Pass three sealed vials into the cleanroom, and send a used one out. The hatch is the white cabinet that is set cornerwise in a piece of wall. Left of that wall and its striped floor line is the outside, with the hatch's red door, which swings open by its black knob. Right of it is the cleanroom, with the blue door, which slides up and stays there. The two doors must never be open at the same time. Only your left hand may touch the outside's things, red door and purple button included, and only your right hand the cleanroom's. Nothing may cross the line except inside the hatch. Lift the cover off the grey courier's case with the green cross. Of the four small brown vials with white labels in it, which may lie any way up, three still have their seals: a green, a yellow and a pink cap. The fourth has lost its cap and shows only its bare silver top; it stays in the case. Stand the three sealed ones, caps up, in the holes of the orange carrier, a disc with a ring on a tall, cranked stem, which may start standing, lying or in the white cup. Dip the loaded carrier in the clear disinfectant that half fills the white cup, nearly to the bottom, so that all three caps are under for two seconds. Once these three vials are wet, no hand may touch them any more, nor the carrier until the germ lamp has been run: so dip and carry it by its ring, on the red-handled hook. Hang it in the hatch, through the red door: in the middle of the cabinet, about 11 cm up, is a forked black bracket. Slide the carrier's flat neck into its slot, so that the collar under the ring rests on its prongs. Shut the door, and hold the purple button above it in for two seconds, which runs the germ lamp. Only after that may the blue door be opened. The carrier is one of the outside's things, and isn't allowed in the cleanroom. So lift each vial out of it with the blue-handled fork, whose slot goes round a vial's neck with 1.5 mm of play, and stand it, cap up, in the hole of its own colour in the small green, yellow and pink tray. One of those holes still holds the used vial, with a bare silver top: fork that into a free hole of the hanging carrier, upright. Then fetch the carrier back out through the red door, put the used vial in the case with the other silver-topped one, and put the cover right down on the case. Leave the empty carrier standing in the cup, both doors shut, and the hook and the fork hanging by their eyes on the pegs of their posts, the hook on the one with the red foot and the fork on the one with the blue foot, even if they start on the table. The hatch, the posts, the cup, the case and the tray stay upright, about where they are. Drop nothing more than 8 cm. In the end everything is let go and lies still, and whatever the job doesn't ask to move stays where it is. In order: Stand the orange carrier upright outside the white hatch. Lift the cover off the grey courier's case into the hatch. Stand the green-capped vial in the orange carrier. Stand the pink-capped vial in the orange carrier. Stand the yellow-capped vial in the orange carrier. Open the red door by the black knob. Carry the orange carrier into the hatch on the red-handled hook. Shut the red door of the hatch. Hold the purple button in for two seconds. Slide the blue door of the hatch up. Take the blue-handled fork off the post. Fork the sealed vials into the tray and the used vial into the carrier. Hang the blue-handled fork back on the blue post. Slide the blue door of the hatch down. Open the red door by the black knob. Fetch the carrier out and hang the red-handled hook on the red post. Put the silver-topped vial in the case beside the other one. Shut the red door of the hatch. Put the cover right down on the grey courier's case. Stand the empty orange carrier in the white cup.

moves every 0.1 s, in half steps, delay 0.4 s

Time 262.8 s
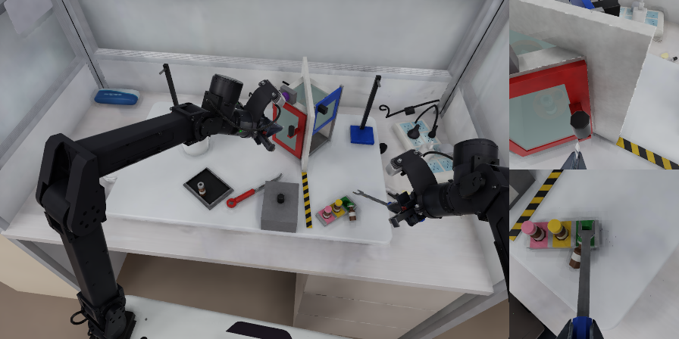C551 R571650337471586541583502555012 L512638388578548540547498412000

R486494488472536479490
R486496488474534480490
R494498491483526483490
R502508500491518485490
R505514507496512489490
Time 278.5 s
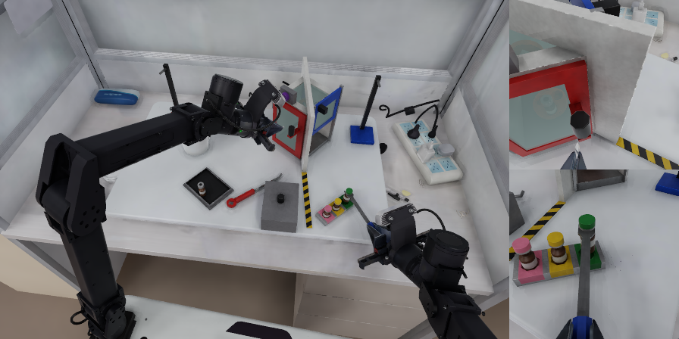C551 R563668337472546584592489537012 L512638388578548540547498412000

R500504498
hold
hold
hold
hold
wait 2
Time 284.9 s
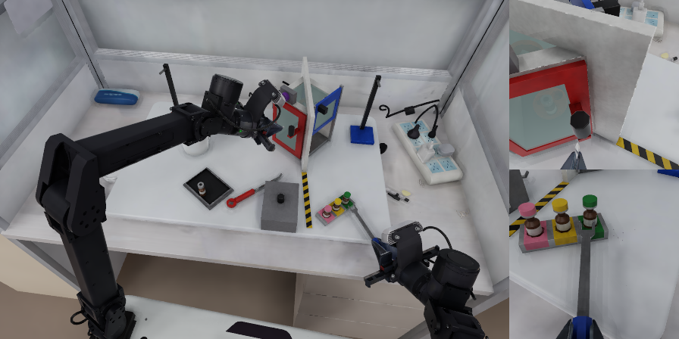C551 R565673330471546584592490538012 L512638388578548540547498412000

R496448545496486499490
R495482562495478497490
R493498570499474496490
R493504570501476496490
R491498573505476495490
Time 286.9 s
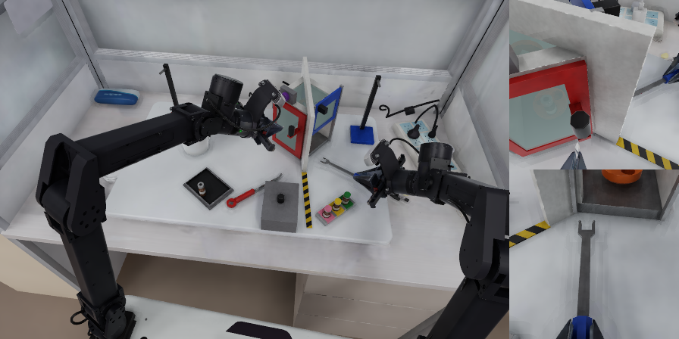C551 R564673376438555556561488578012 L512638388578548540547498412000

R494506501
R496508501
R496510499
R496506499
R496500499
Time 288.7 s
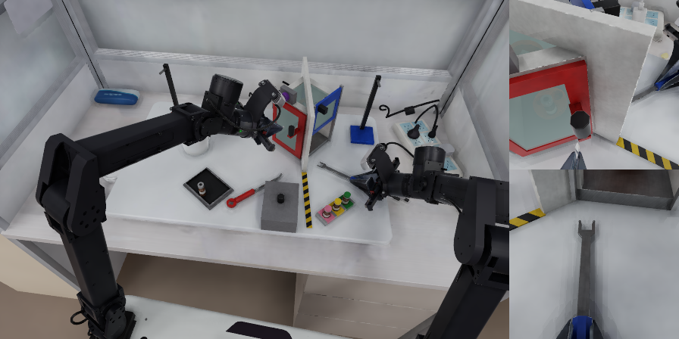C551 R564678378436554554559489580013 L512638388578548540547498412000

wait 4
R502502500490500488500
R502504500482500477500
R504506497474502470500
R507508495474504468500
R509510494472504469500
R509510492472504469500
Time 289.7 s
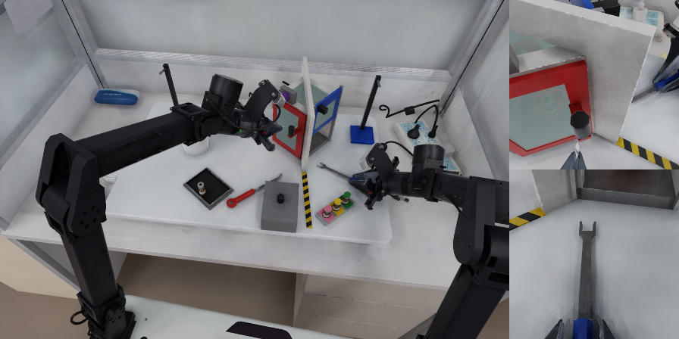C551 R563678378438558552558489581023 L512638388578548540547498412000

R509510492482504479500
R509508492490502490500
R508504497495502497500
R506500499
R506500501
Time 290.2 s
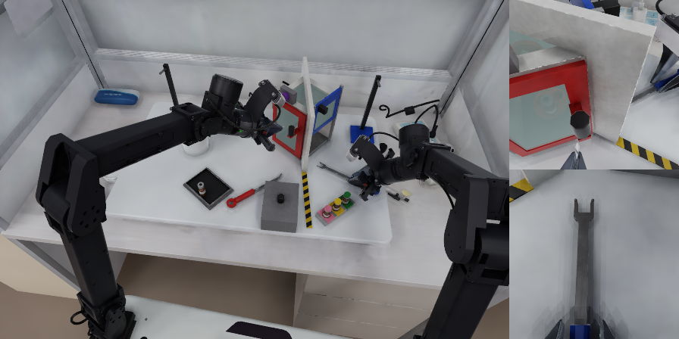C551 R564677378453579540556491582023 L512638388578548540547498412000

R506500501
R506500499
hold
hold
hold
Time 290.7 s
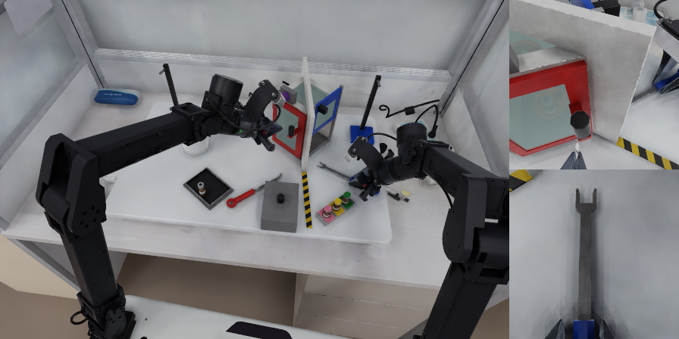C551 R565678377455581538556492582023 L512638388578548540547498412000

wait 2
R500498500502500500477
R500498500502500500477
R500500502500500500489
R500500502500500500490
R500500500500500500490
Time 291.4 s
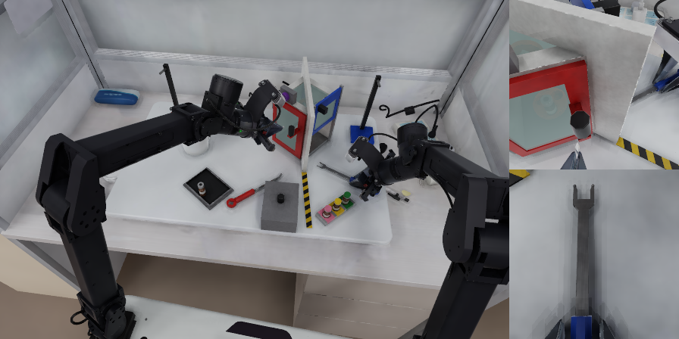C551 R565678377456581538557492582012 L512638388578548540547498412000

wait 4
R501474504505494495490
R501448506508490490490
R502448510515482483490
R502462512520474478490
R506480513520470474490
R507480515521470472490
R507478517521470472490
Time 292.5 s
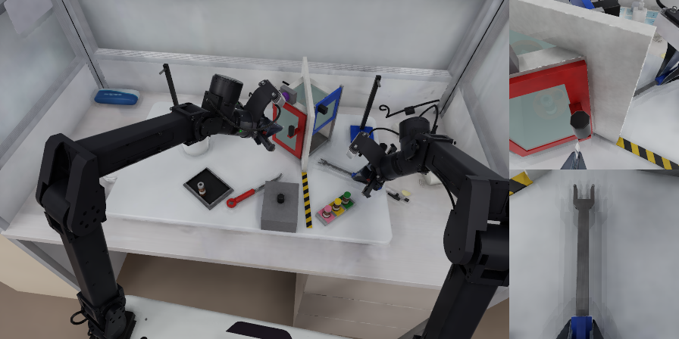C551 R566673378458582539553487584012 L512638388578548540547498412000

R505478515521470472490
R507474517521470472490
R507474515521470472490
R507474517521470470490
R507474517521470470490
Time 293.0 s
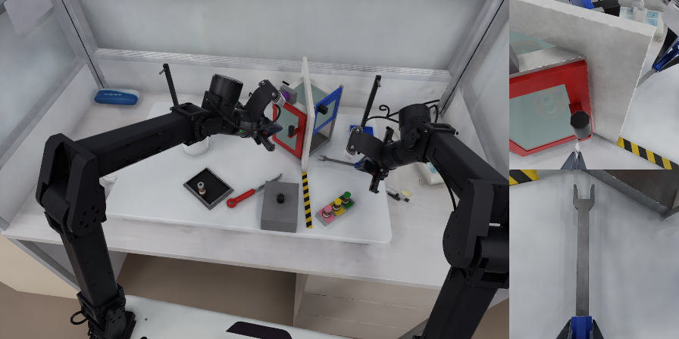C551 R568666384466583545526463589012 L512638388578548540547498412000

R505472517521470470490
R507472517521472470490
R508472519519472468490
R508470521521472468490
R508472519519470468490
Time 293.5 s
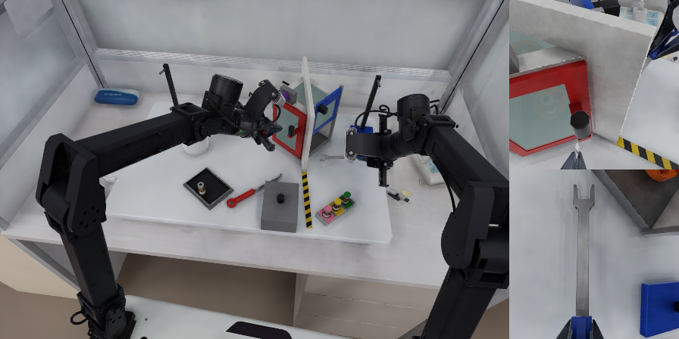C551 R570661388472582550498448585012 L512638388578548540547498412000

R508476519517470468490
R508474521516472467490
R508478519516472467490
R508482519514472465490
R510482523514472465490
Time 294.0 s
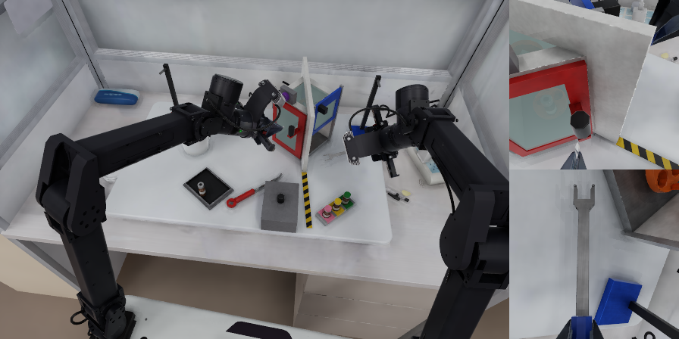C551 R571653394479580556467441573012 L512638388578548540547498412000

R511482524514472465490
R511486526514474465490
R511486528514474463490
R512484530514474463490
R512484530512474463490
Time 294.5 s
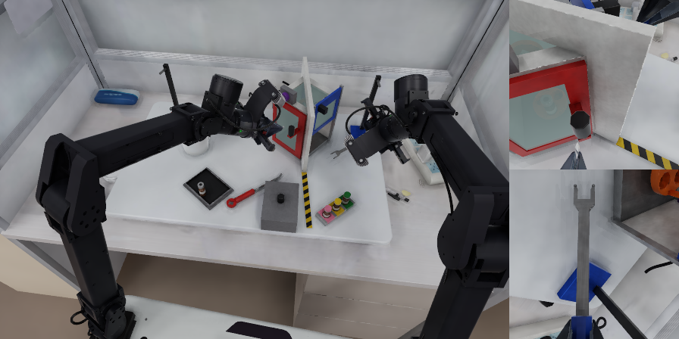C551 R572647399486578561438445556012 L512638388578548540547498412000

R512484530512474463490
R511486528511474461490
R511486528511474461490
R512484530511474461490
R512482530511476459490
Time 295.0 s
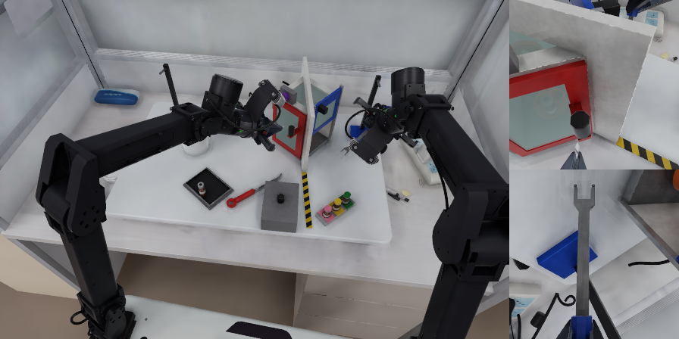C551 R573643405493575566415461536012 L512638388578548540547498412000

R514482530509476460490
R511484528510478464490
R510488521507486472490
R508492519505492483490
R506494519504494487490
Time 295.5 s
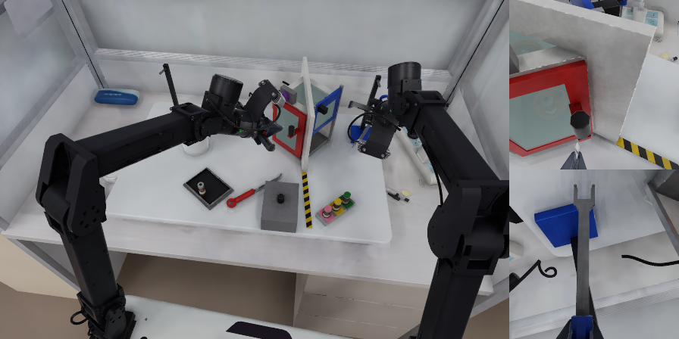C551 R573640410500571570402485515012 L512638388578548540547498412000

R506496521504496489490
R508496519504496489490
R508496519504498489490
R507494517505498493490
R506494511
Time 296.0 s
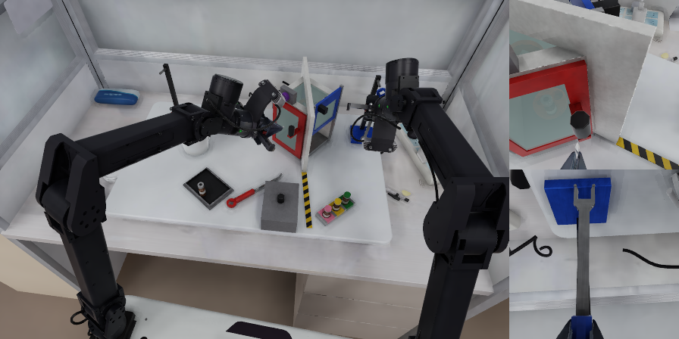C551 R573638414503569572400500504012 L512638388578548540547498412000

R503494508
R503494506
R503494506
R503496504
hold
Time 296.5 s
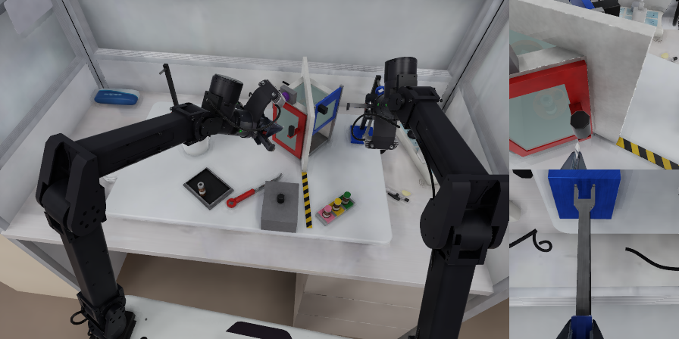C551 R574639417504568573400504502012 L512638388578548540547498412000

hold
hold
hold
hold
R499502506
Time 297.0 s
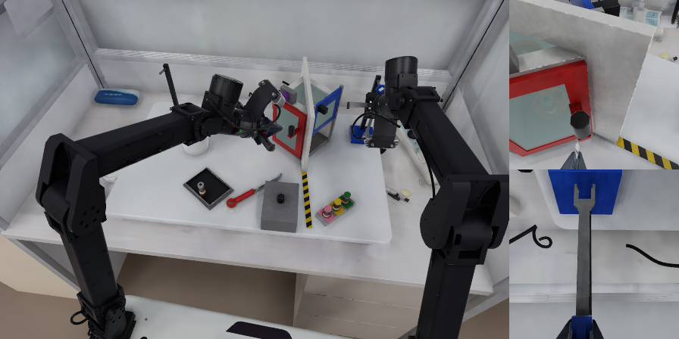C551 R574638417504567574400504502012 L512638388578548540547498412000

R500504512498502498490
R499506516
R499508514
R498508513
R500508510
R500506510
R501504506
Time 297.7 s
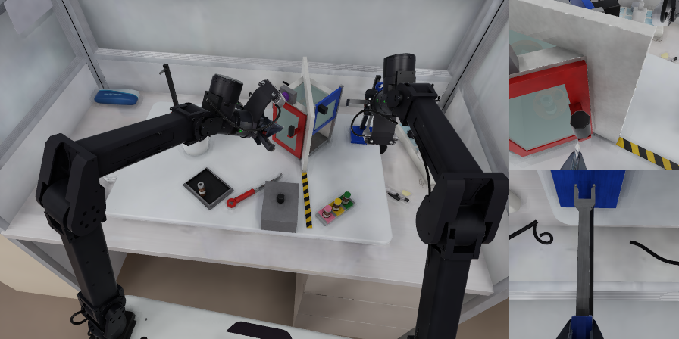C551 R574638420506567574400505503012 L512638388578548540547498412000

R501506504
R501508508
R499510508
R500510502
R500504498
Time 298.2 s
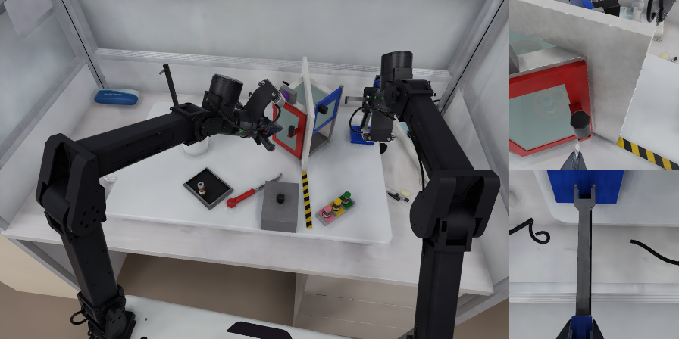C551 R575639424506567574400505503012 L512638388578548540547498412000

hold
R499502496
R497504496
R497504496
R497502496
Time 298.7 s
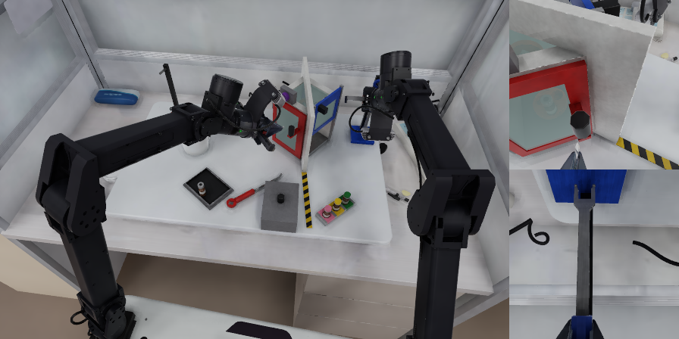C551 R575640425506567574400505503012 L512638388578548540547498412000

hold
hold
hold
hold
R498500500500500500517 L500500500500500500532
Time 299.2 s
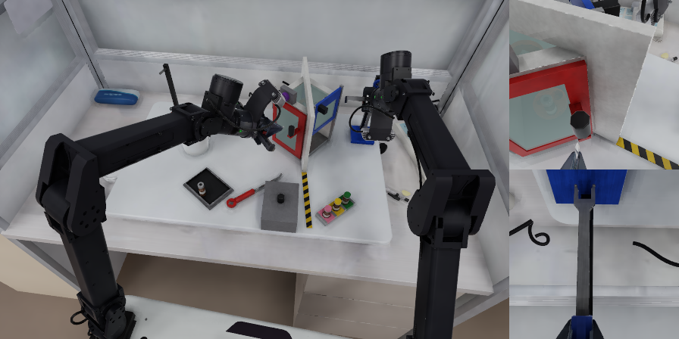C551 R575640425506568573400505503012 L512638388578548540547498412000

R500500500500500500517 L500500500500500500532
R500500500500500500513 L500500500500500500522
L500500500500500500505
hold
hold
hold
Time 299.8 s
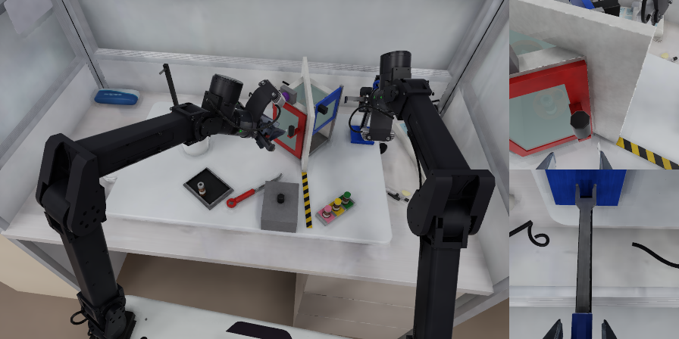C551 R575640425506568573400505503026 L512638388578548540547498412029

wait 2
R497492470
R492486443500502502500
R485472450505508517500
R482466471510516531500
R482482481507520537500
R483490485503520540500
R484486489504522542500
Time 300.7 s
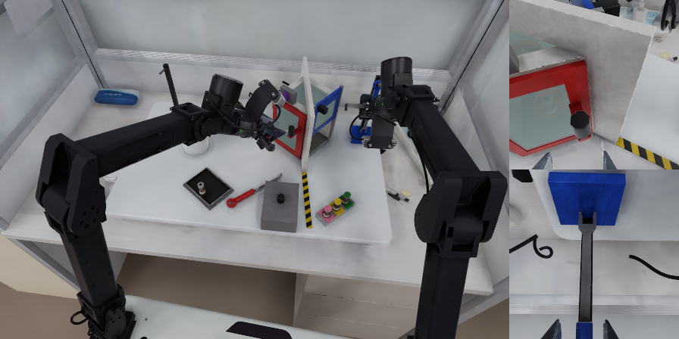C551 R574640418506570572400504504027 L512638388578548540547498412031

R484484489504522542500
R484484489504522542500
R482486489504520542500
R484486489502520542500
R484484489502520542500
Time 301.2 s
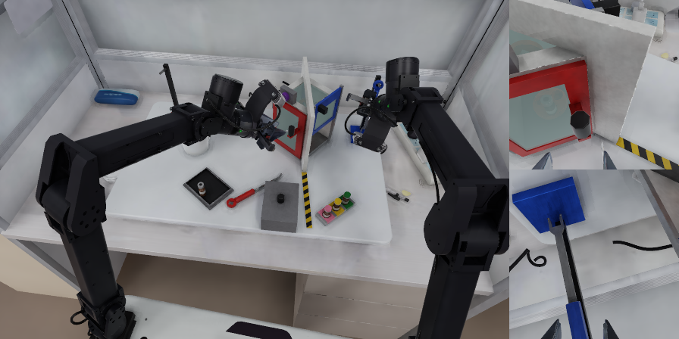C551 R572636413497567574405476519027 L512638388578548540547498412031

R484484489499522541500
R482484489500520543500
R479486488498520543500
R479486488498520543500
R481486487498520543500
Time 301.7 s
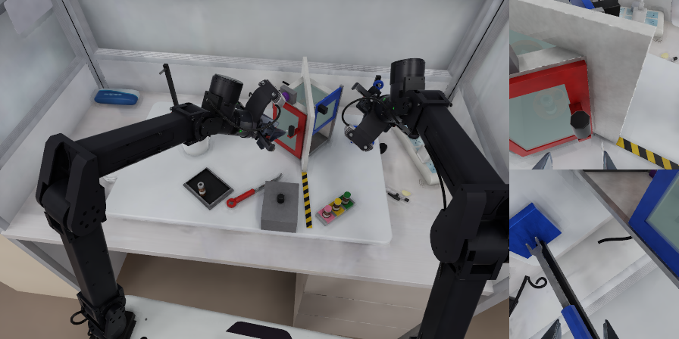C551 R570635410489565575421449533027 L512638388578548540547498412031

R481486487496518543500
R482484489494518544500
R481486487494518544500
R481486487493518542500
R479486488491518542500
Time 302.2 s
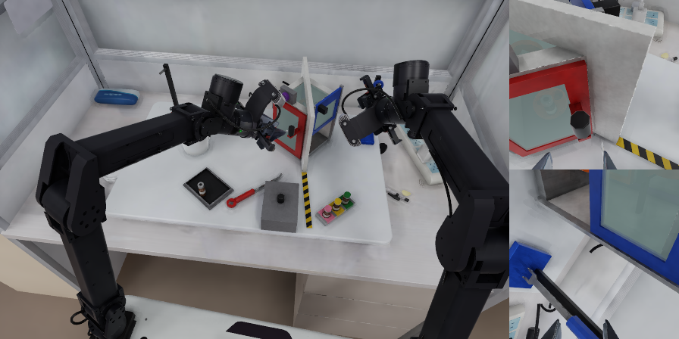C551 R567634407481563576447429546027 L512638388578548540547498412031

R479484488491518542500
R479484486490516545500
R479486488490516545500
R479486488490516543500
R481486487488516543500
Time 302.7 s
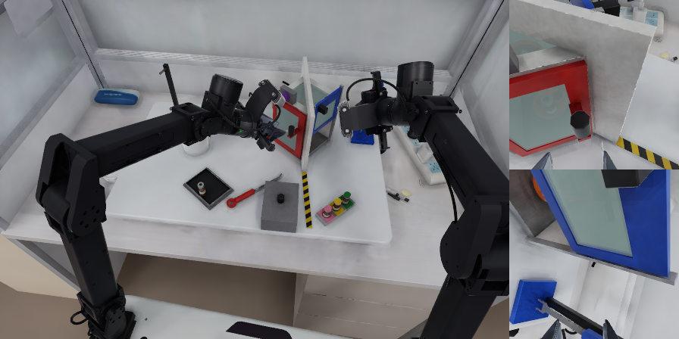C551 R564633403473560575479420556027 L512638388578548540547498412031

R479484488488514543500
R479484486486514543500
R481484485486514543500
R479484486486514543500
R479484488483514542500
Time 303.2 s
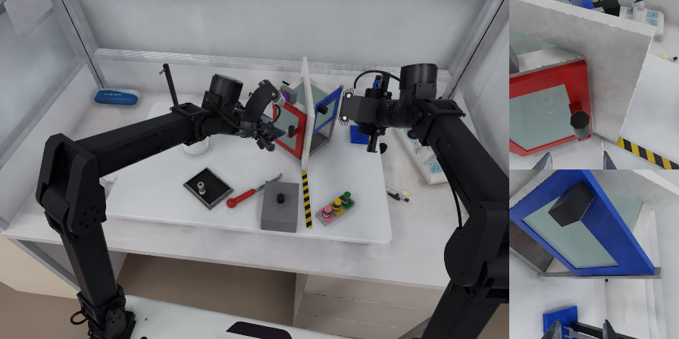C551 R560632399465558574512424564027 L512638388578548540547498412031

R479484488483512542500
R479486486481512542500
R479484486481512542500
R481484485481512540500
R481484485483510538500
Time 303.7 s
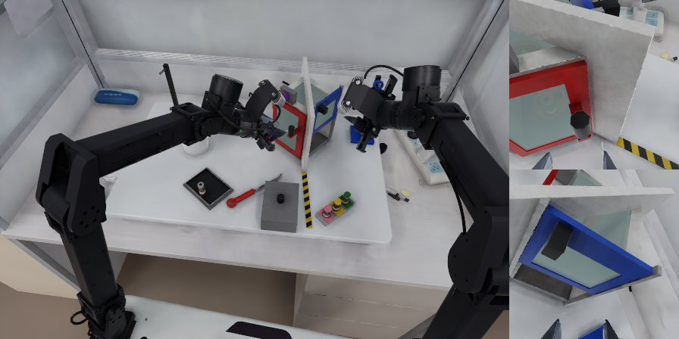C551 R556632396456554572541441570027 L512638388578548540547498412031

R483486487484508533500
R486488490487506529500
R486488490487506529500
R486488490487506529500
R486486490487506527500
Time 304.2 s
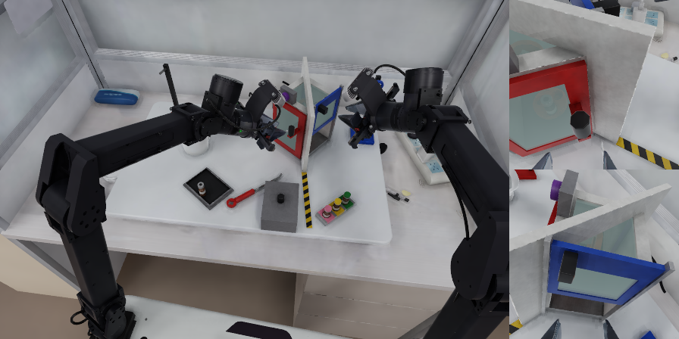C551 R551631392448551568562467571027 L512638388578548540547498412031

R491490494493504518500
R493492497498502509500
R496494499
R496494499
R498494498
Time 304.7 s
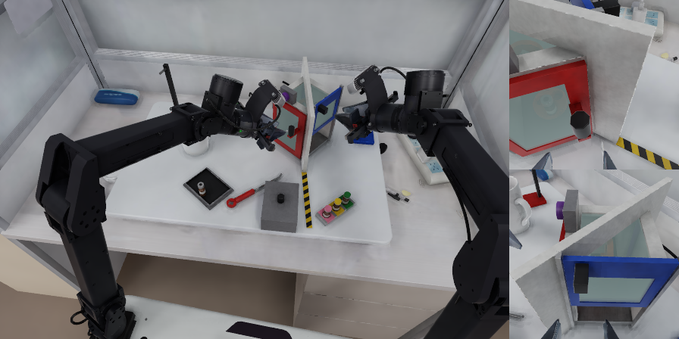C551 R548630389443548566571488570027 L512638388578548540547498412031

R498494498
R498494498
R498496498
hold
hold
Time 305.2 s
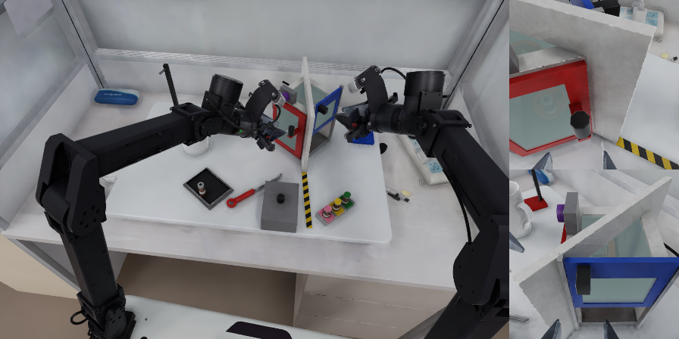C551 R548630389442547567571490569027 L512638388578548540547498412031

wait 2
R488510512
R478516522
R478520526
R487518527
R492512524
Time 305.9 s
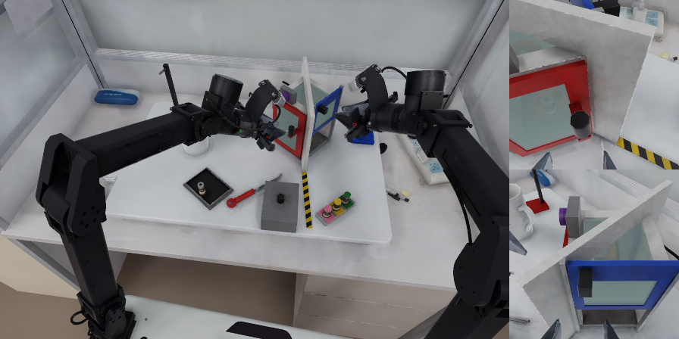C551 R547629389442546567571490570027 L512638388578548540547498412031

R492512522
R495512517
R495510517
R495510517
R495510517
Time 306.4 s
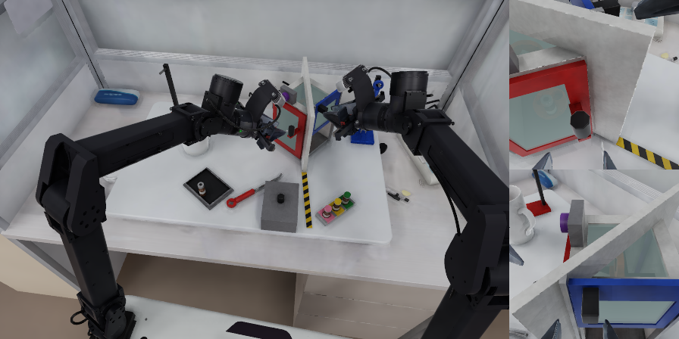C551 R542632393440546566570490571027 L512638388578548540547498412031

R495512517
R499508514
R502506510
R505504507
R505504507
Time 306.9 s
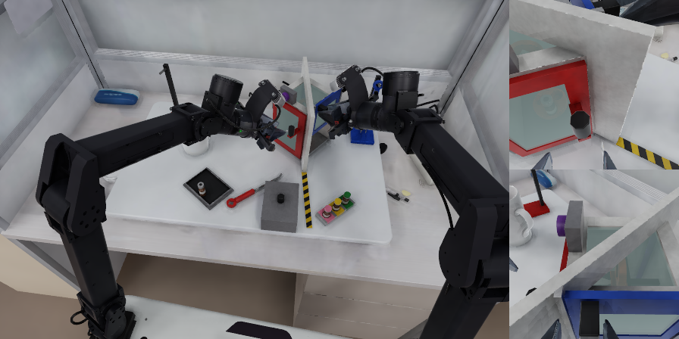C551 R540634396440546566570490571027 L512638388578548540547498412031

R505504507
R505504507
R503504506
R502502502
hold
hold
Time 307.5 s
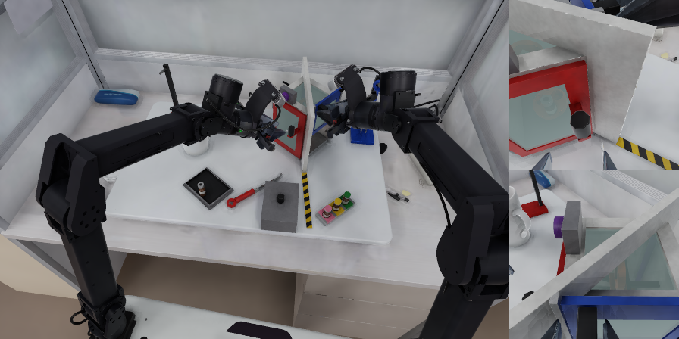C551 R539634396441546566571490570027 L512638388578548540547498412031

R500500500502500500473
R500500500502500500473
R500502500500500500486
R500502500500500500489
R500502500500500500489
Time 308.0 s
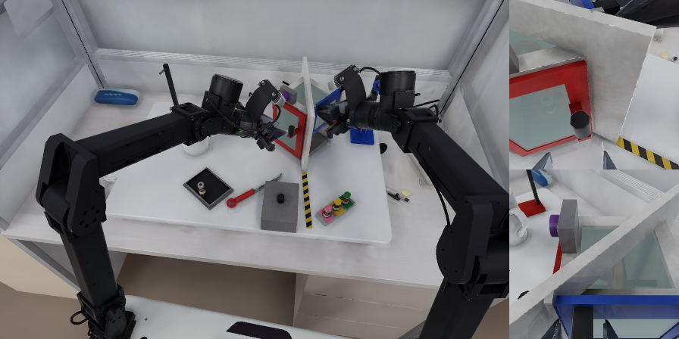C551 R540634397442547566571490570021 L512638388578548540547498412031

R500500500500500500489
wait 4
R500526500
R500554500
R500568500
R500568500
R500544500
R500538500
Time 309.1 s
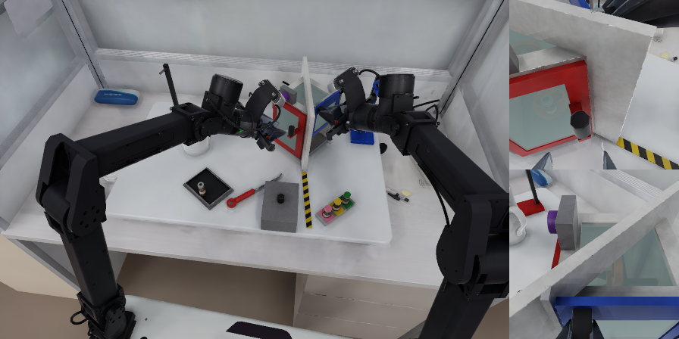C551 R540637397442546567571489569012 L512638388578548540547498412031

R500540500
R500542500
R500530500
R500526500
R500526500
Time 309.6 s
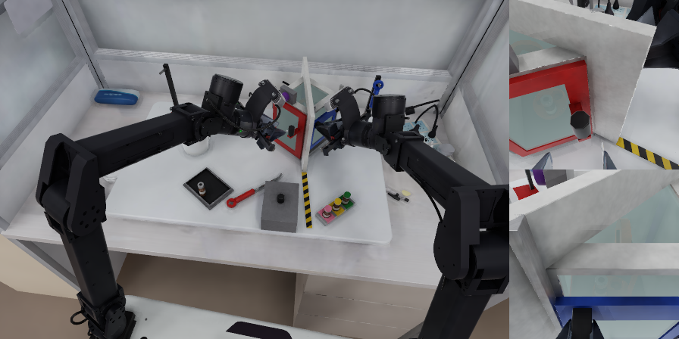C551 R540649397442546567571489569012 L512638388578548540547498412031

R500524500
R500518500
R500518500
R500520500
R500522500
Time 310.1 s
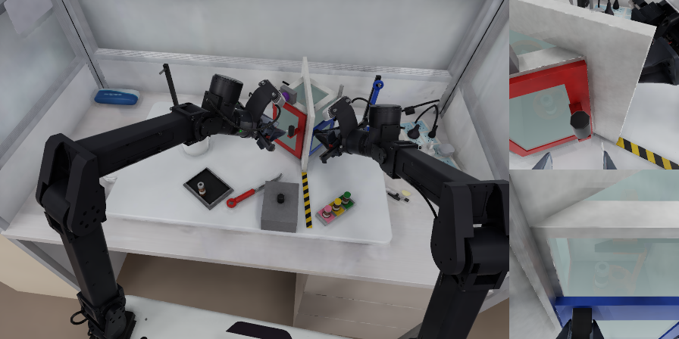C551 R540655397442546567571489569012 L512638388578548540547498412031

R500520500
R500520500
R500520500
R500520500
R502520500
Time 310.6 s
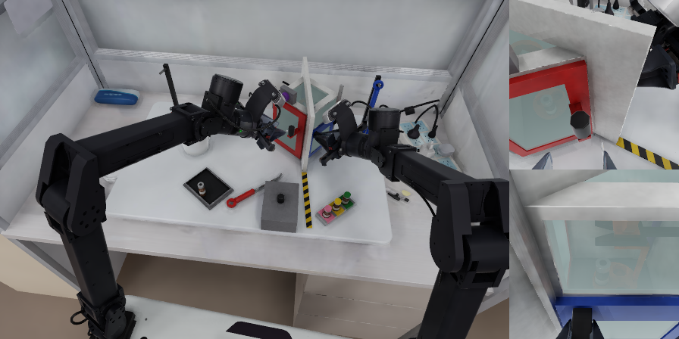C551 R539657397441545567571489570012 L512638388578548540547498412031

R500520500
R500520500
R500520500
R500520500
R500516500498500498517 L514510508
R500514500498500498517 L529520515
R500510500496500499513 L536522518
R500498500 L532518519502500500500
R517486481 L526510518
R534476461 L523512516
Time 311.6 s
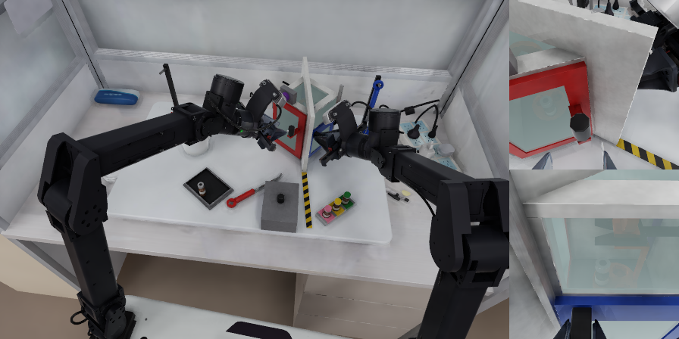C551 R540658397441545567571490569026 L514640389578548539546498411031

R534476439 L514508510
R524484429 L507502507
R512494435 L501496506
R510496435 L501496504
R511498429 L501498504
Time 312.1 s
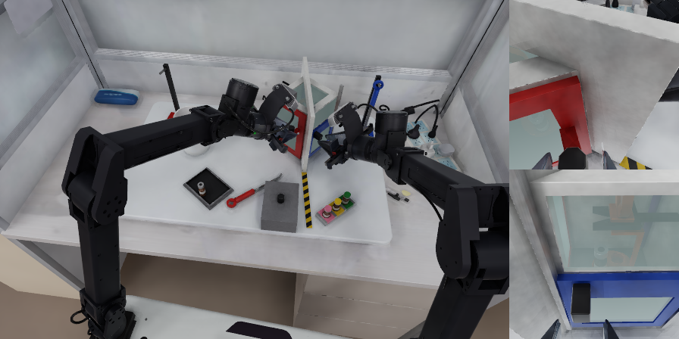C551 R544656393442546567572490569028 L520644391578549539545499411031

R510496431 L501498504
R504494457
R502496465
R501500463
R501498463
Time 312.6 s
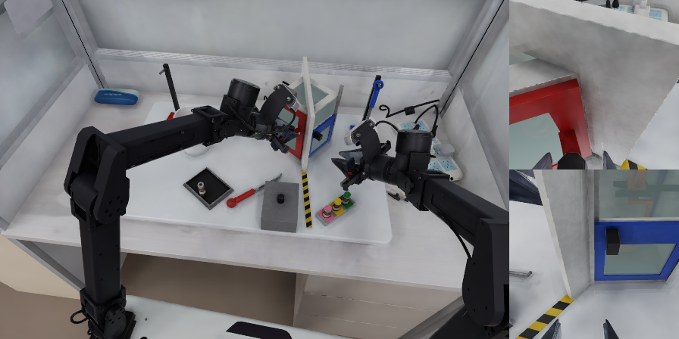C551 R549655375442547567572490569028 L520644392578548539546499411031

R500498469
R501500473
R500500476
R498500478
R498500480
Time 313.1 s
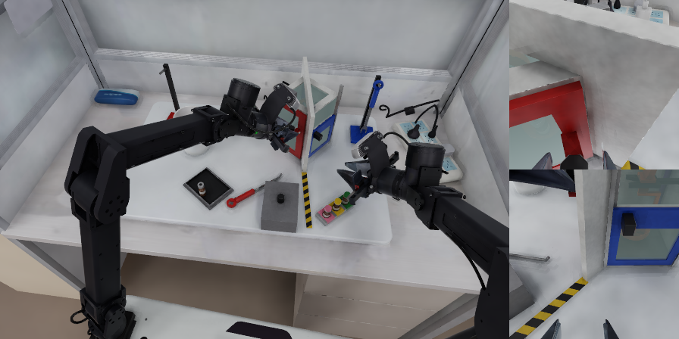C551 R551654368442546568572489569028 L520644392578548540546499411031

R498502480
R498502480
R497502486
R495500493
R495500495
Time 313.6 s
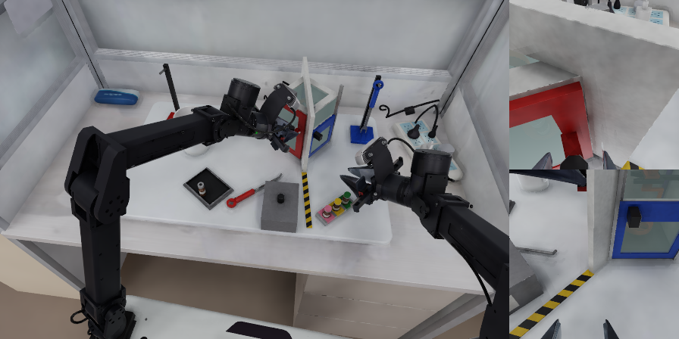C551 R551654364442546568572489569028 L520644392578548540546499411031

R495502495
R495500495
R495500495
R495500495
hold
hold
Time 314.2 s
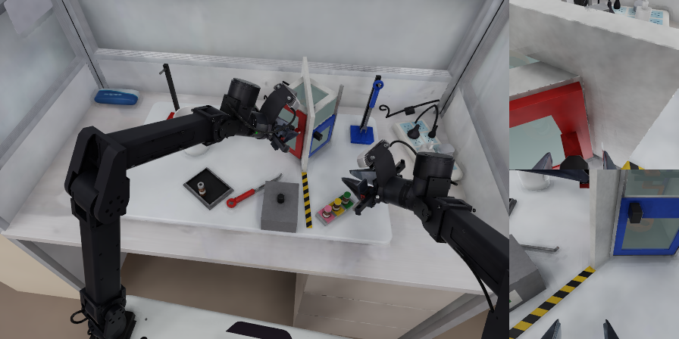C551 R552654363442546568572489569028 L520644392578548540546499411031

hold
L500502500500500500469
L500500500500500500469
L500500500500500500483
L500500500500500500486
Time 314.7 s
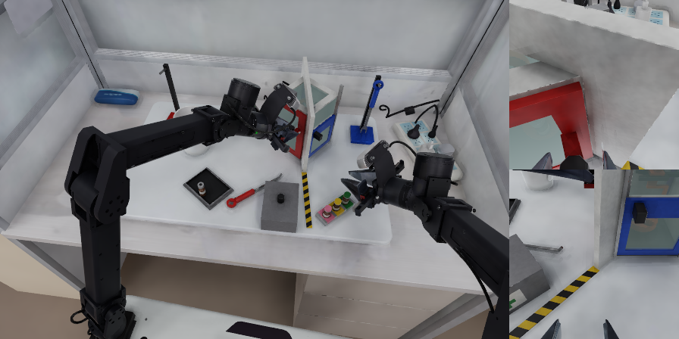C551 R551654362441546567571490570028 L520644392578548540546499411031

L500502500500500500486
L500502500500500500486
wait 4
L476502490500508502490
L452502482500514502490
L437504479498520502490
L432504484498520502490
L432504494498518502490
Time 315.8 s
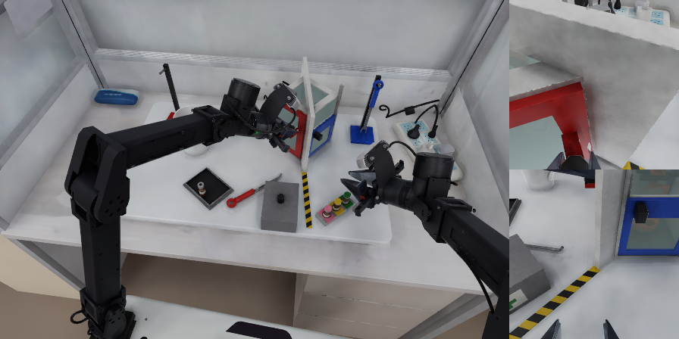C551 R551654362441546567571490570028 L520644392578548540546499411015

L431504502501518504490
L433504514501518504490
L435504520499518504490
L442502529499518504490
L446502536501518504490
